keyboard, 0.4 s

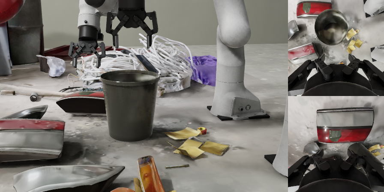R -230 243 1323, -3 91 -40, 100 -1 -10, 85. L -33 120 982, 2 100 8, 99 -1 -10, 85. Camera 447, 0 27 96, 100 0 0

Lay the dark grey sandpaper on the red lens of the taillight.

R> r2
